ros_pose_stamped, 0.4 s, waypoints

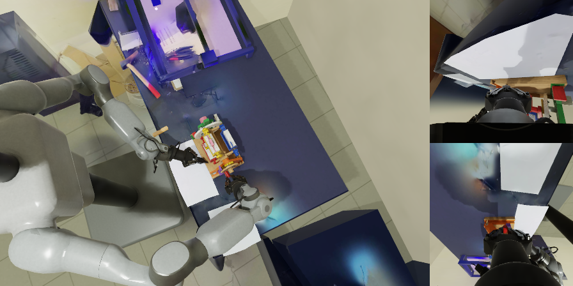R 579 -176 116, -6 50 -86, -99 -12 0, 16. L 516 -68 29, 75 -45 -49, 43 89 -15, 0. Camera 461 -308 1344, 9 23 -97, 93 -36 0
right_pose: {position: {x: 0.5788, y: -0.1759, z: 0.1160}, orientation: {x: -0.722, y: 0.641, z: 0.196, w: 0.172}}
right_gripper: {position: 0.0162}
left_pose: {position: {x: 0.5161, y: -0.0675, z: 0.0287}, orientation: {x: 0.156, y: 0.849, z: -0.176, w: 0.472}}
left_gripper: {position: 0.0000}

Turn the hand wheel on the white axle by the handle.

right_pose: {position: {x: 0.6029, y: -0.1735, z: 0.1099}, orientation: {x: -0.721, y: 0.643, z: 0.195, w: 0.170}}
right_gripper: {position: 0.0000}
left_pose: {position: {x: 0.5127, y: -0.0673, z: 0.0230}, orientation: {x: 0.157, y: 0.854, z: -0.177, w: 0.463}}
